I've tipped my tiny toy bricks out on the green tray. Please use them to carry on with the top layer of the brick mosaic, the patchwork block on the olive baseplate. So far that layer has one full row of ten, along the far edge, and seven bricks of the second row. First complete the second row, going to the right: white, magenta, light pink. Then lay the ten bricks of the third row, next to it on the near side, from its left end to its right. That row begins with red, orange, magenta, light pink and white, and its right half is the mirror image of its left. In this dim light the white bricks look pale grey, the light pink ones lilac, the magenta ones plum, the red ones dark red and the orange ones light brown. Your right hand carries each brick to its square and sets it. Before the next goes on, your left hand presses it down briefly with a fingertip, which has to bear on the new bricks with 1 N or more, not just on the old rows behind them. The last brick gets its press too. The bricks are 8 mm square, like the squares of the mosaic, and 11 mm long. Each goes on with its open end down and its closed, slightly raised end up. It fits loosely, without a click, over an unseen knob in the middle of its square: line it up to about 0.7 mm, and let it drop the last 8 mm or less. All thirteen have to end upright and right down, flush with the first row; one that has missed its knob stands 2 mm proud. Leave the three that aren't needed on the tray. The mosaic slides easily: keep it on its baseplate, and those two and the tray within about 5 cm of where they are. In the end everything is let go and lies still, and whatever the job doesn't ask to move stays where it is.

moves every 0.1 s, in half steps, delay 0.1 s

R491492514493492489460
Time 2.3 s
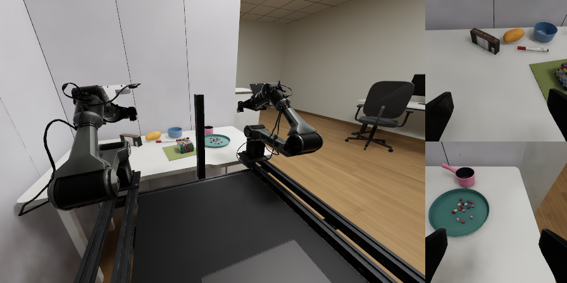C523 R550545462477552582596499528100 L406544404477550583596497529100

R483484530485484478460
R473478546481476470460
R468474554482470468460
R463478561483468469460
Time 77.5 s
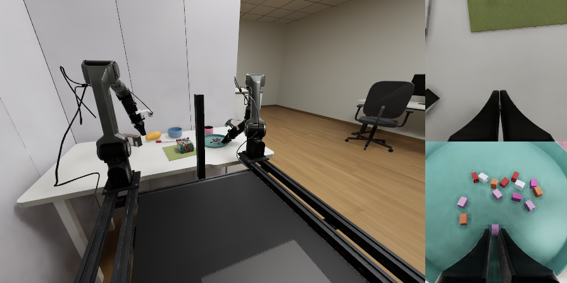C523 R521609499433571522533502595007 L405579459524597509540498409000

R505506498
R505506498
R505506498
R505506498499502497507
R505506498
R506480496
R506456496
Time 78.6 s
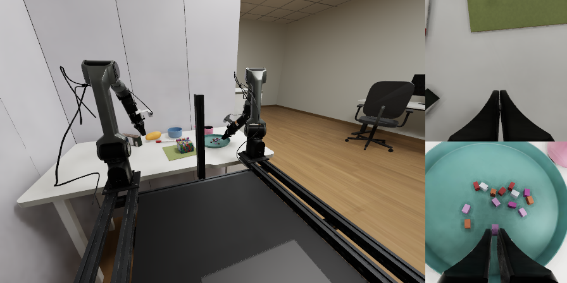C523 R521602499439575524533496594006 L405579459524597509540498409000

R451438472529492472500
R442446471528492476500
R444454472524490481500
R440460472520492486500
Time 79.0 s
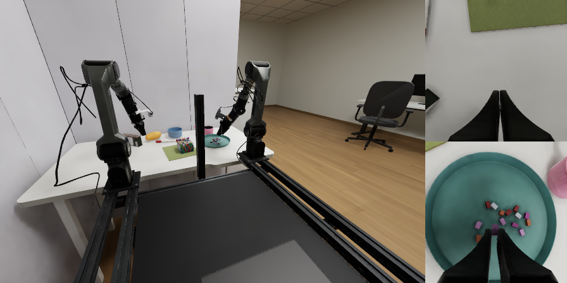C523 R511592494452581534521474594006 L405579459524597509540498409000

R436464471519492490500
R429464473520492490500
R450466486516496497500
R447470488515500499500
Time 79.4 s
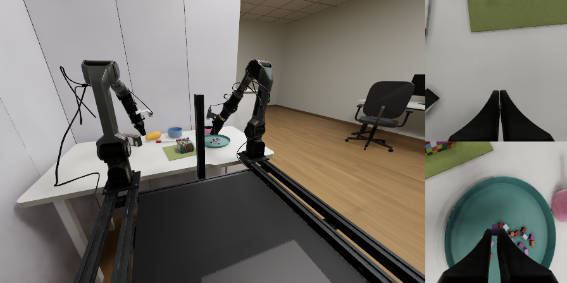C523 R500589487456582536510464593006 L405579459524597509540498409000

R440472485518500498500
R424472480520498497500
R445478487515500499500
R445484487515502499500
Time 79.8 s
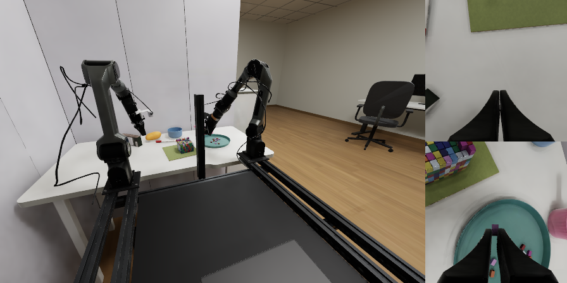C523 R490587483457581541506457590006 L405579459524597509540498409000

R438488484518504498500
R428488481520506498500
R445486487517504500500
R454488492517510500500
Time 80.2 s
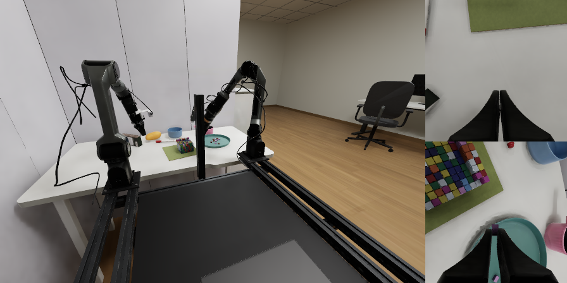C523 R480587479460578548503449586006 L405579459524597509540498409000

R457492495517514500500
R459492496518514502500
R466492499516514503500
R473490499514512503500
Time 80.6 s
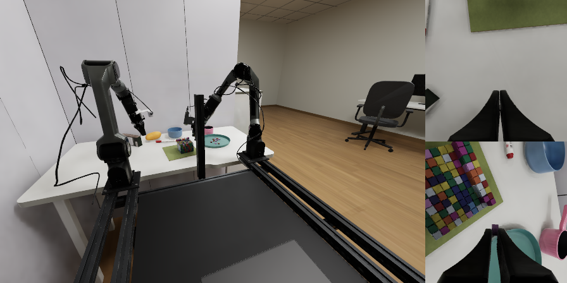C523 R474589477464575555504442582006 L405579459524597509540498409000

R476488502511510504500
R484486503509508505500
R492484506521474476500
R494484506536440447500
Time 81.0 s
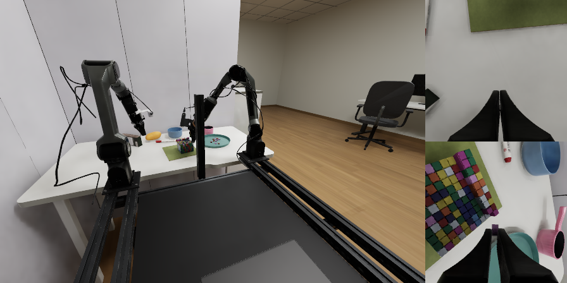C523 R470590477467572561505437577006 L405579459524597509540498409000

R496484505548414424500
R496486505552404414500
R496486505552402412500
R496484505552402412500
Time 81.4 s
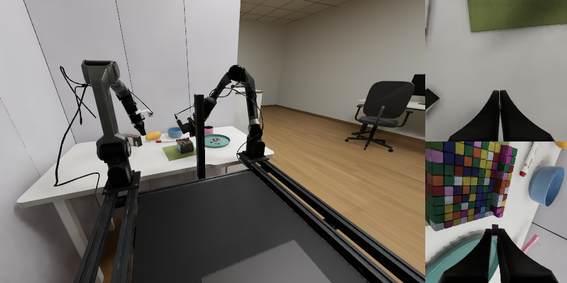C523 R471590477468572562446432550006 L405579459524597509540498409000

R496484505552402412500
R496484505552402412500
R496484505553402415500
R496486505553402415500
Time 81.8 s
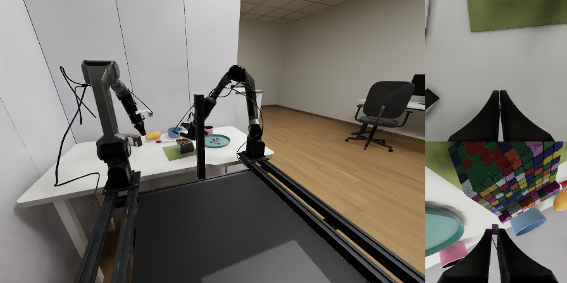C523 R471590477468571562406467489006 L405579459524597509540498409000

R493490508537436443500
R490494509521466471500
R486496510509490493500
R483494511
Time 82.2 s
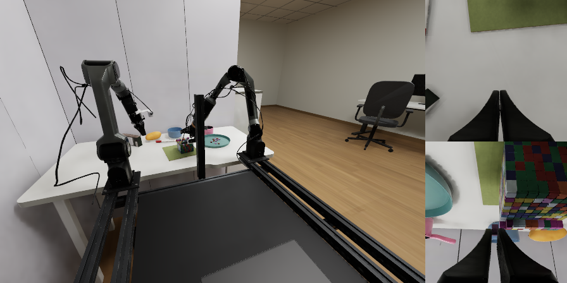C523 R471591477468571562412501453006 L405579459524597509540498409000

R485492512
R490488509
R495486509
R495484509
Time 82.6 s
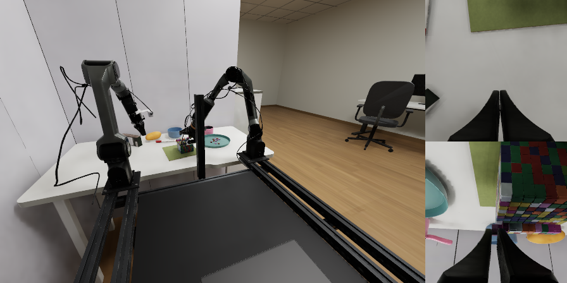C523 R469592478468571563412502453006 L405579459524597509540498409000

R495484509
R495484509
R495486507
R498488506
R501490504
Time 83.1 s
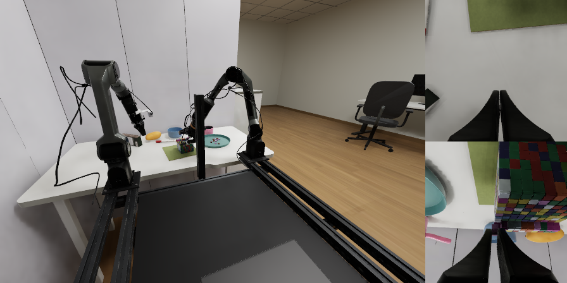C523 R469591478467570563412502452006 L405579459524597509540498409000

R501492504
R499494502
hold
hold
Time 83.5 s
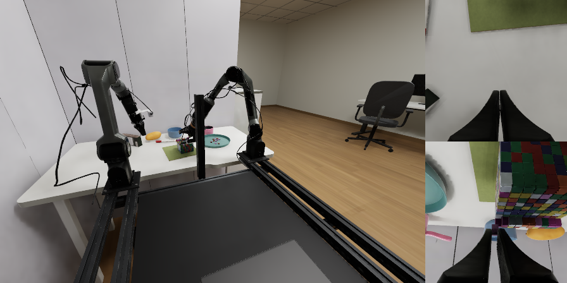C523 R469590479467570563412501452006 L405579459524597509540498409000

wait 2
R502506501
R502512501
R501516503
R501520503
R499522502
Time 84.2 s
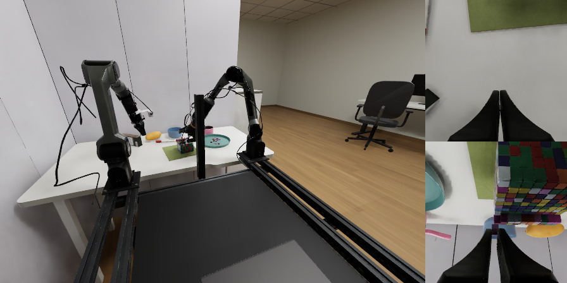C523 R468590479465569564412500452006 L405579459524597509540498409000

R497520501
R498518499
R499514497
R501514498
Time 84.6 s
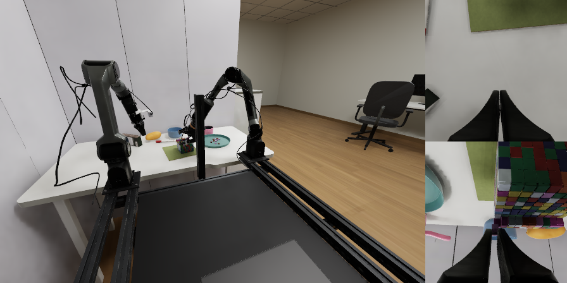C523 R468591480466569564412500452006 L405579459524597509540498409000

R501512498
R501512496
R501510498
R501508498
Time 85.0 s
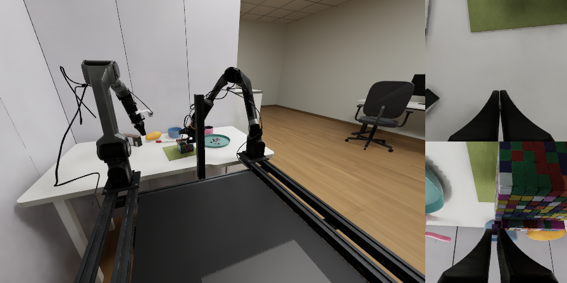C523 R468591480466569564412501453006 L405579459524597509540498409000

R501504498
hold
hold
R496502499
R496502499
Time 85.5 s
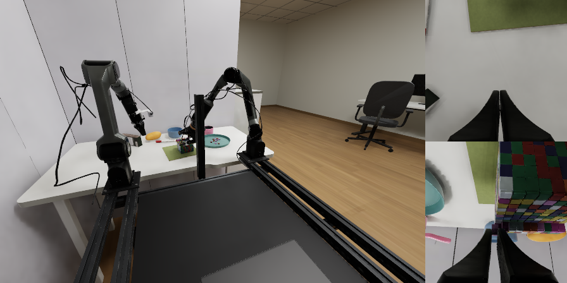C523 R468592480467569564412501452006 L405579459524597509540498409000

R494500500
R493498502
R496498501
hold
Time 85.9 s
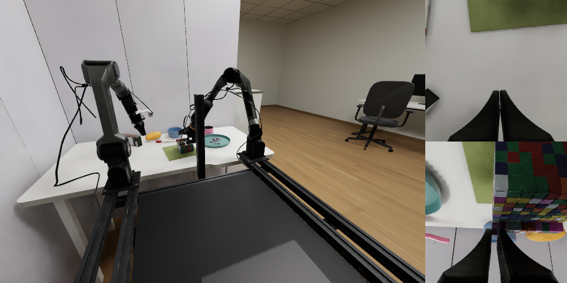C523 R467592480466569564412501452006 L405579459524597509540498409000

hold
hold
R502502501500500500514
R500502500500500500505
